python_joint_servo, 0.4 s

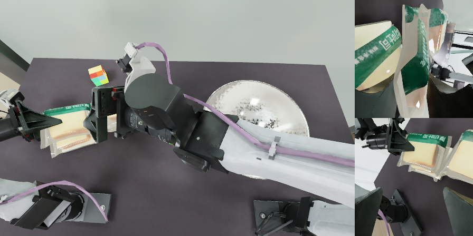R joints 65 99 66 16 0 45, 201 176 210, 41 87 -29, 55 -49 -68, 86. L joints 54 114 60 -75 64 47, 228 381 86, 56 -75 -34, 12 -33 94, 34. Camera 55 0 561, 39 4 -92, 4 -100 -2
right.servo_j([1.132, 1.721, 1.157, 0.272, -0.002, 0.786])
right.gripper.move(0.086)
left.servo_j([0.939, 1.986, 1.043, -1.308, 1.120, 0.826])
left.gripper.move(0.034)

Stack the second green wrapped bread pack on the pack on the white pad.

right.servo_j([1.307, 1.790, 1.007, 0.502, 0.559, 1.361])
right.gripper.move(0.087)
left.servo_j([0.949, 2.009, 1.032, -1.296, 1.109, 0.827])
left.gripper.move(0.031)
